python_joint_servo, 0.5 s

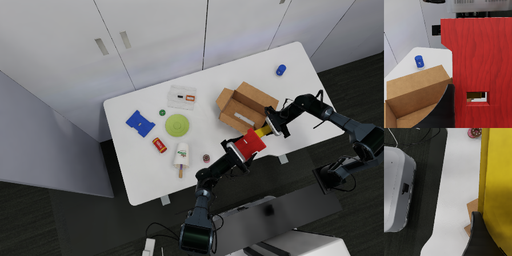R joints 21 92 -62 33 60 -96, 257 -91 291, -8 49 -87, 98 18 1, 33. L joints -30 72 -23 61 -46 -32, 208 36 363, 33 -91 -25, -94 -32 -9, 77. Camera 48 321 1455, 26 -9 -96, -32 -95 0
right.servo_j([0.358, 1.613, -1.079, 0.584, 1.041, -1.667])
right.gripper.move(0.033)
left.servo_j([-0.517, 1.255, -0.403, 1.070, -0.795, -0.555])
left.gripper.move(0.077)

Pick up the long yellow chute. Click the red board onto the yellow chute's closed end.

right.gripper.move(0.000)
left.servo_j([-0.522, 1.268, -0.405, 1.059, -0.786, -0.541])
left.gripper.move(0.036)
